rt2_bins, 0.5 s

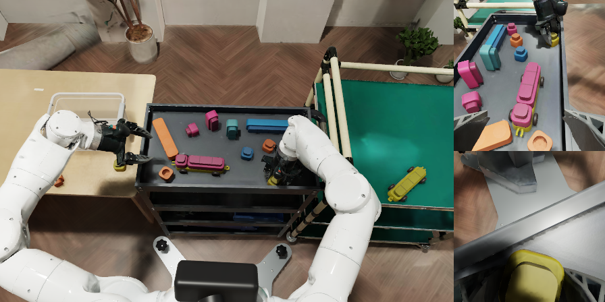R 457 -191 92, -30 14 -94, 40 92 1, 44. L 466 239 298, 16 -77 -62, -99 -17 -4, 67. Camera 8 -3 1199, 45 0 -89, 4 -100 3

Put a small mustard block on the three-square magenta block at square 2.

0 138 162 176 129 129 94 255 128 128 128 128 128 128 25
